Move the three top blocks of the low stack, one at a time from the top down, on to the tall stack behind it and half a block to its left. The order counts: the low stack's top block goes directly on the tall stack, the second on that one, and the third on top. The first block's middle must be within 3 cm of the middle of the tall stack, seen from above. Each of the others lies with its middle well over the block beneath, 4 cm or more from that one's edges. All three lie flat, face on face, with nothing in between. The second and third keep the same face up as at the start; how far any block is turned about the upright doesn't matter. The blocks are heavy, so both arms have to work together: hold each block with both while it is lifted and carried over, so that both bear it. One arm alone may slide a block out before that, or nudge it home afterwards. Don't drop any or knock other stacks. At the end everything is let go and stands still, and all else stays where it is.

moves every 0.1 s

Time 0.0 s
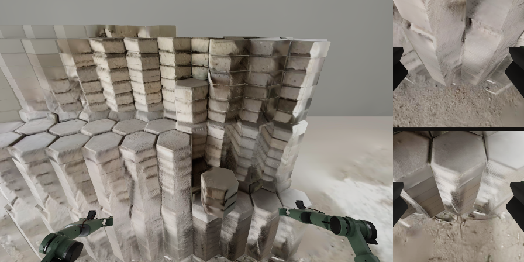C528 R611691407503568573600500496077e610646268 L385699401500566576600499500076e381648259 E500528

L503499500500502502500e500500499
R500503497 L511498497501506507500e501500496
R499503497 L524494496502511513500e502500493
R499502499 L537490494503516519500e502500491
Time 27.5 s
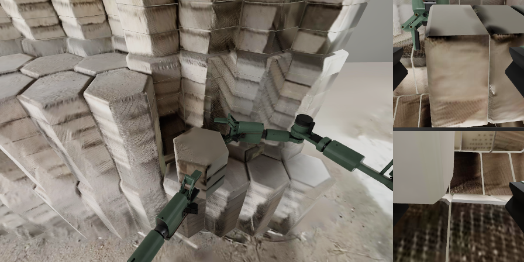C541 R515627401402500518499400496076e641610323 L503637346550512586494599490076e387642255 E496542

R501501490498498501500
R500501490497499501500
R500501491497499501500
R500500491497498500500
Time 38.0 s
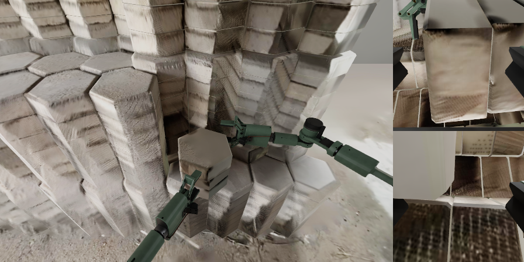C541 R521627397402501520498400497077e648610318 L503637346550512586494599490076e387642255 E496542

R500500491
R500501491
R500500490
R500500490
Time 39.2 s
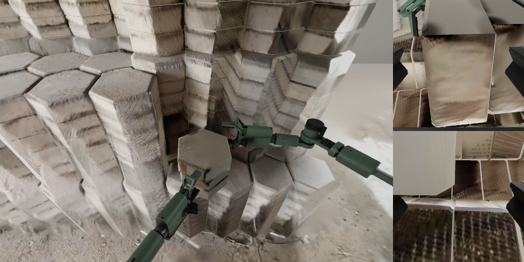C541 R522627395402501518499400499077e648610318 L503637346550512586494599490076e387642255 E496542

R498502509
R498503512
R499502511
R505501507
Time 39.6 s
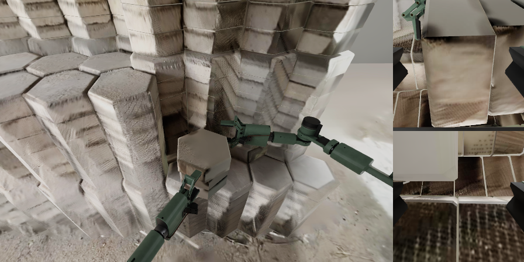C541 R521629398401501517499400501077e645610320 L503637346550512586494599490076e387642255 E496542

R510501505
R509501504
R509502498
R510504494500501499500
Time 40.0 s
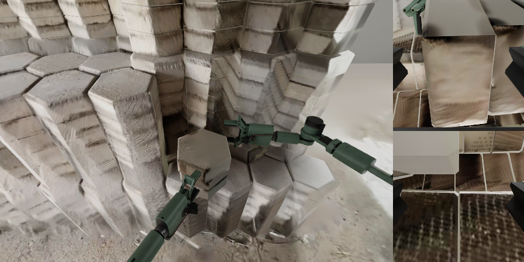C541 R525629399401501517499400500077e647609320 L503637346550512586494599490076e387642255 E496542

R511505493500501498500
R511505494
R510506493500501498500
R508506492499502497500
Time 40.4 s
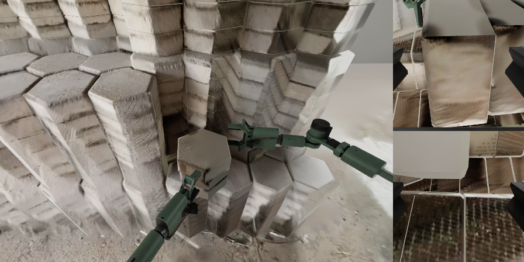C541 R529631395402504518496400501077e652609316 L503637346550512586494599490076e387642255 E496542

R508506493
R507506493500501498500
R506505494
R506505495500501498500
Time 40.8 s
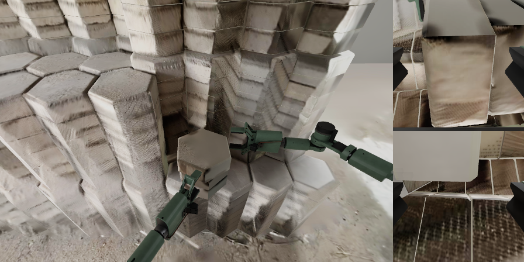C541 R532633392402506519494400501077e656608313 L503637346550512586494599490076e387642255 E496542

R504504496
R504503496
R504504496500500499500
R504503496
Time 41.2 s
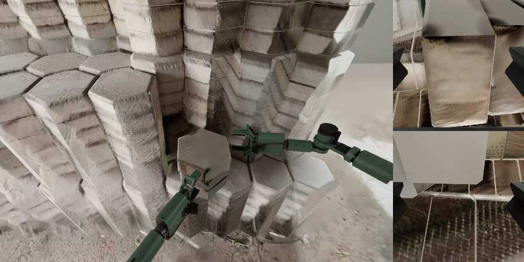C541 R534634390402508520492400501077e658607312 L503637346550512586494599490076e387642255 E496542

R504502497500501499500
R503503497
R503503497500500499500
R503503498
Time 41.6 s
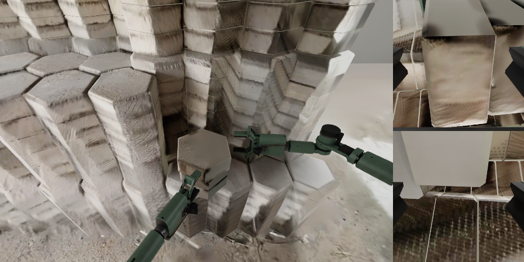C541 R535635389403509520491400502077e660607310 L503637346550512586494599490076e387642255 E496542

R503502498500501499500
R503502497
R503503497500500499500
R502503497
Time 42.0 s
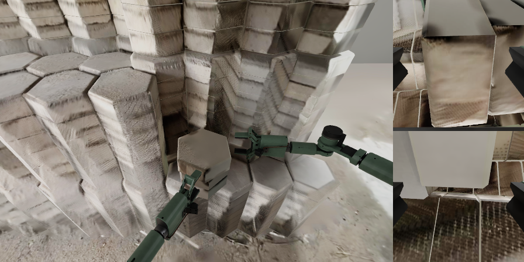C541 R536636388403511521490401502077e662606309 L503637346550512586494599490076e387642255 E496542

R503502498500501499500
R503502498
R503503497499500499500
R502502498
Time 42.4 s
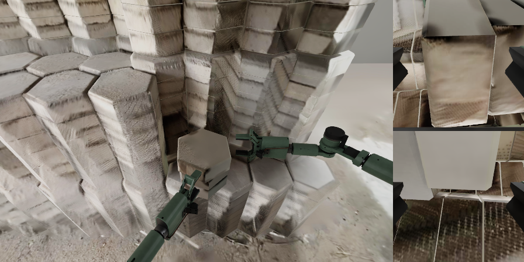C541 R537637387403512521488401503077e663605308 L503637346550512586494599490076e387642255 E496542

hold
hold
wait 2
R497498504501500501500
R494495509501499502500
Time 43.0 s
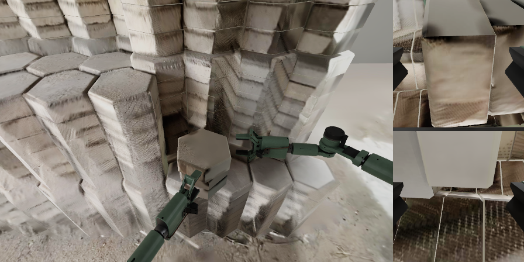C541 R537637388403512522489401503077e662606309 L503637346550512586494599490076e387642255 E496542

R493494511501499503500
R492494510501499503500
R493495509500499502500
R493494510501499502500
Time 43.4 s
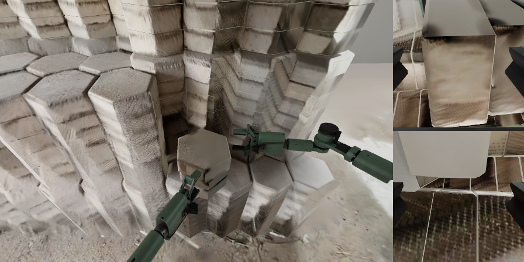C541 R534634393402508520492400501077e657607312 L503637346550512586494599490076e387642255 E496542

R493493510501498503500
R492494510500498503500
R492494510501499503500
R493494509
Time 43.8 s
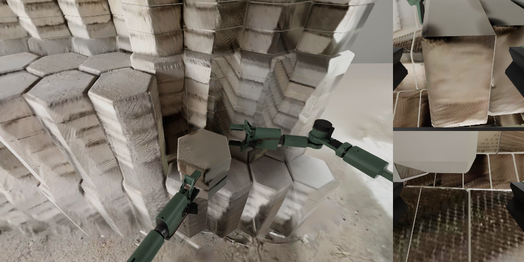C541 R531632397402504518496400500077e652609316 L503637346550512586494599490076e387642255 E496542

R492495509500499502500
R490496508
R488496507501499502500
R490496507
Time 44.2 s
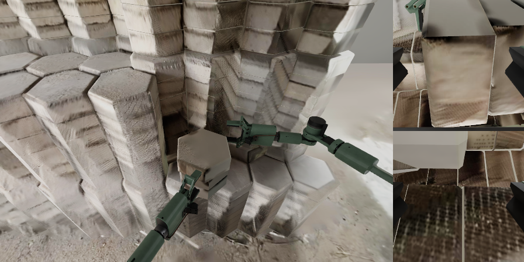C541 R527630401402501517499400499077e647609320 L503637346550512586494599490076e387642255 E496542

R489498504
R487499502
R487500502
R488499499
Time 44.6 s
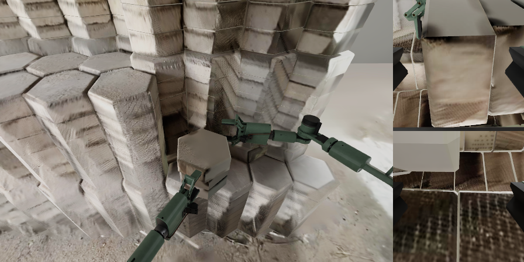C541 R522629401401501517499400499077e644610322 L503637346550512586494599490076e387642255 E496542

R489497495
R492497493
R496497493
R498499494
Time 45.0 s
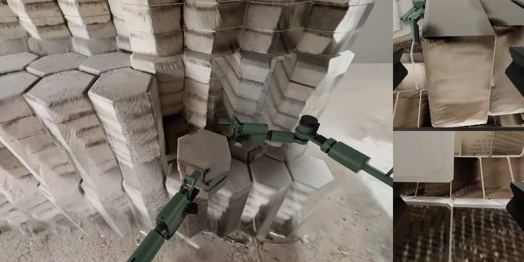C541 R519627399401500516499400499077e644610321 L503637346550512586494599490076e387642255 E496542

R499500495
R500500495
R501500496
R501501497
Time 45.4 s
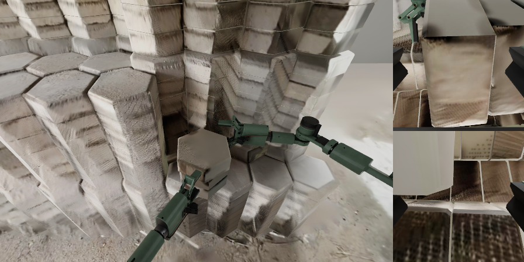C541 R519627397401500516499400499077e645610320 L503637346550512586494599490076e387642255 E496542

R501501496
R501500496
R501500496
R501501496
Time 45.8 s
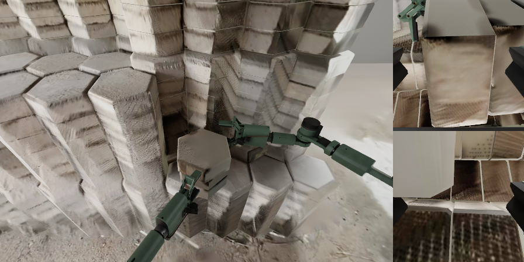C541 R519627396402501518499400498077e647610319 L503637346550512586494599490076e387642255 E496542

R501501496
R501500495
R501500495
R500501494
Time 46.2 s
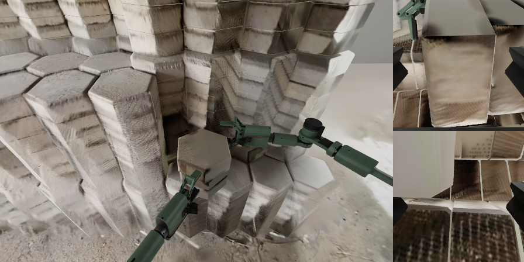C541 R520627396402501519499400497077e648610318 L503637346550512586494599490076e387642255 E496542

R500501494
R500500494
R500500493
R500501492
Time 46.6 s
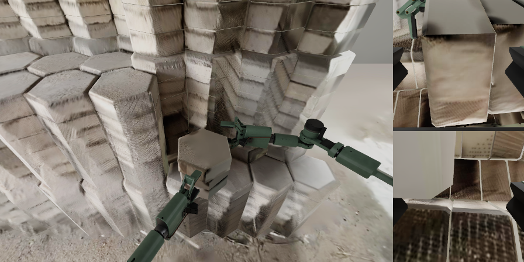C541 R521627395402501520498400496077e649610317 L503637346550512586494599490076e387642255 E496542

R500501492
R500501492498498501500
R499500491498498501500
R499500490497498501500
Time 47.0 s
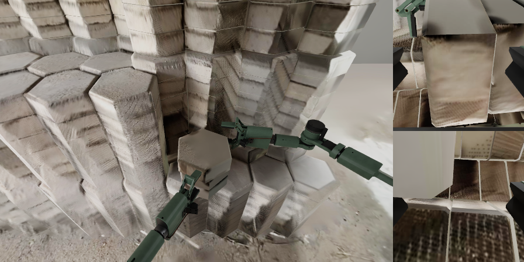C541 R522627395402501520498400495077e650610316 L503637346550512586494599490076e387642255 E496542

R500500490497498501500
R499501490
R499501491
R500501498
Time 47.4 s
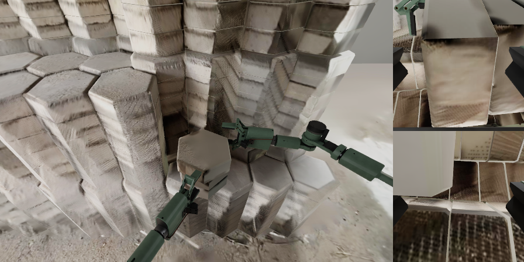C541 R522627393402500520499400496077e650610316 L503637346550512586494599490076e387642255 E496542

R500502504
R499503506
R500503509
R500503511
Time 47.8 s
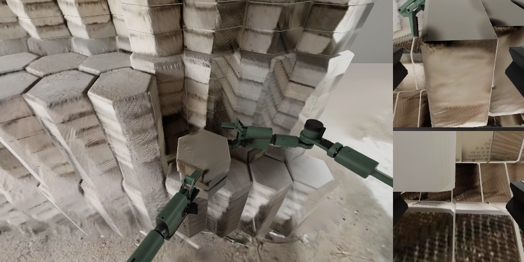C541 R522628395401500517500400499077e648610318 L503637346550512586494599490076e387642255 E496542

R500503510
R506501507
R511501505
R510501504
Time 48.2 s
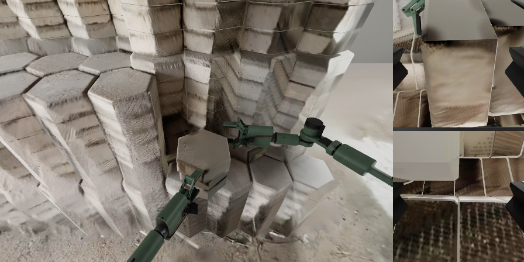C541 R524629397401500516500400500077e647610319 L503637346550512586494599490076e387642255 E496542

R510502500500501499500
R511504496
R512505494500500498500
R510504494
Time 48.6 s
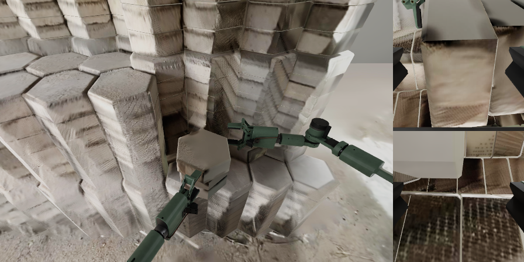C541 R529630396401502516498400499077e651609317 L503637346550512586494599490076e387642255 E496542

R509505495500501498500
R509507493
R508506493500500498500
R507506494499500497500
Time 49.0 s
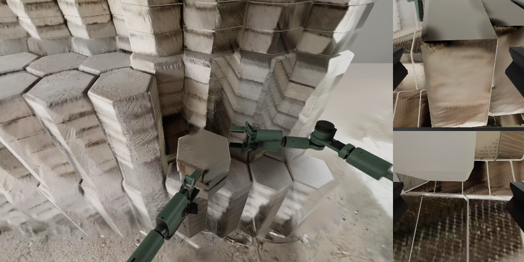C541 R532632392402505517495400500077e655608314 L503637346550512586494599490076e387642255 E496542

R507505495
R506505495500501498500
R504504496
R504503497
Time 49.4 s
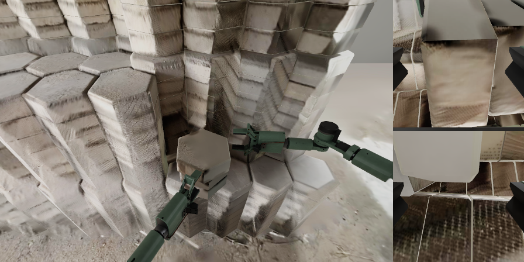C541 R534633391402507518493400501077e658607312 L503637346550512586494599490076e387642255 E496542

R504504496
R504503496500500499500
R504503497
R503502498500500499500
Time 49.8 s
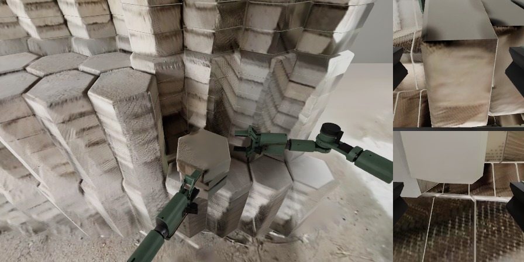C541 R536634389402508518492400501077e659607311 L503637346550512586494599490076e387642255 E496542

R502503497
R503503497500500499500
R503503498
R503502498500501499500
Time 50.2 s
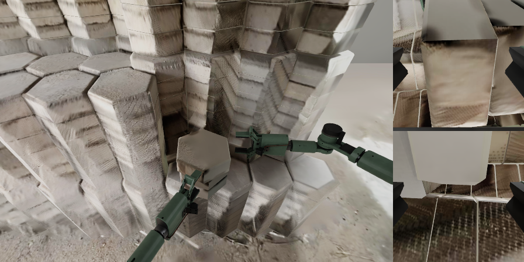C541 R537635388402510518490400501077e661606310 L503637346550512586494599490076e387642255 E496542

R503502497
R503503497500500499500
R503503498
R503503498500500499500
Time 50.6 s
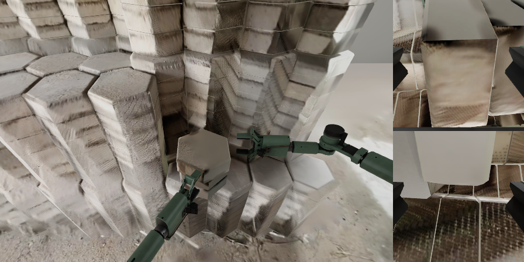C541 R538636387402511518489401501077e662606309 L503637346550512586494599490076e387642255 E496542

R503503497
R502502498
hold
hold
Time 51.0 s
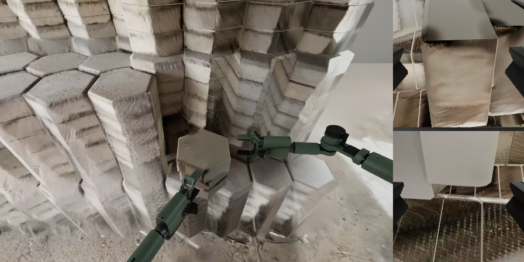C541 R539637386402512518489401501077e662605309 L503637346550512586494599490076e387642255 E496542

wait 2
R497498505
R494496509500500501500
R492494510500500502500
R492494510500499503500
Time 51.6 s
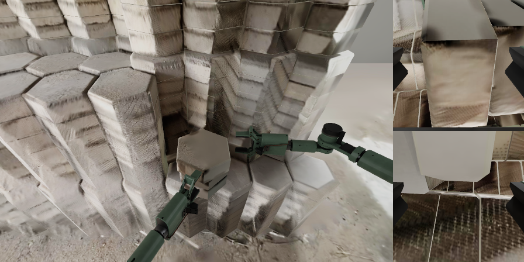C541 R537636390402510518490401501077e660606311 L503637346550512586494599490076e387642255 E496542

R493495510
R492495510500500502500
R492494510501499503500
R492494509501499503500
